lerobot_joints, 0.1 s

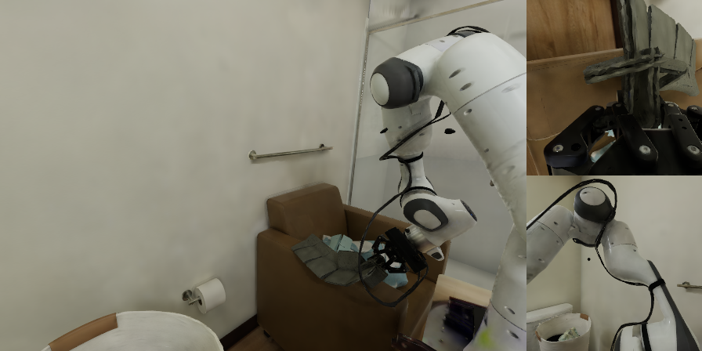R joints -12 36 -38 -146 120 126 -52, 313 -306 -48, 63 1 -77, 75 -23 61, 36. Camera 131 530 458, 64 -73 -24, -75 -66 1
{"j1.pos": -12.2, "j2.pos": 36.2, "j3.pos": -37.7, "j4.pos": -146.2, "j5.pos": 120.2, "j6.pos": 125.7, "j7.pos": -52.3, "grip.pos": 41}

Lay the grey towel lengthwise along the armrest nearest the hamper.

{"j1.pos": -12.3, "j2.pos": 39.1, "j3.pos": -38.1, "j4.pos": -144.0, "j5.pos": 118.3, "j6.pos": 126.1, "j7.pos": -53.5, "grip.pos": 0}
